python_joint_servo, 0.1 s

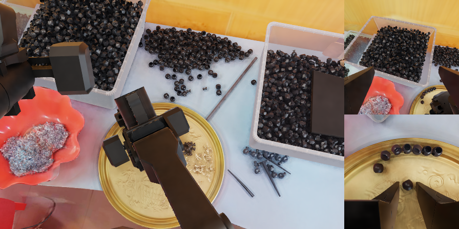R joints 38 108 64 -19 0 0, 336 110 20, 35 27 -90, 61 -79 1, 21. L joints 16 73 84 -52 1 1, 341 243 316, 73 19 -65, 24 -97 -1, 86. Camera 166 6 657, 34 7 -94, 20 -98 0
right.servo_j([0.667, 1.891, 1.115, -0.337, 0.006, -0.002])
right.gripper.move(0.021)
left.servo_j([0.278, 1.275, 1.460, -0.899, 0.018, 0.026])
left.gripper.move(0.086)

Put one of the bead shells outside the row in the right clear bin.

right.servo_j([0.666, 1.895, 1.112, -0.331, 0.005, -0.002])
right.gripper.move(0.007)
